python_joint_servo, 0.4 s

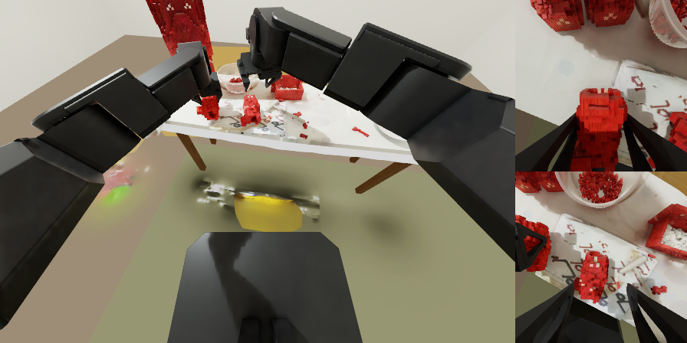R joints -76 6 74 -67 -68 -37 77, 708 28 125, 33 16 -93, 35 -93 -4, 73. L joints 65 -22 -63 66 56 52 -81, 728 206 55, 29 7 -95, 26 -97 1, 58. Torso joints 260. Base. Camera 219 27 397, 50 -1 -87, 0 -100 1
right.servo_j([-1.332, 0.104, 1.284, -1.169, -1.193, -0.646, 1.343])
right.gripper.move(0.073)
left.servo_j([1.139, -0.387, -1.092, 1.158, 0.971, 0.905, -1.417])
left.gripper.move(0.058)
torso.move(0.260)
base.move(0.000, 0.000, 0.000)

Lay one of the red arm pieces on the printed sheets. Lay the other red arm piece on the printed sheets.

right.servo_j([-1.310, 0.479, 1.254, -1.409, -1.295, -0.151, 1.229])
right.gripper.move(0.044)
left.servo_j([1.147, -0.390, -1.177, 1.268, 1.007, 0.946, -1.382])
left.gripper.move(0.018)
base.move(0.000, 0.000, -0.002)
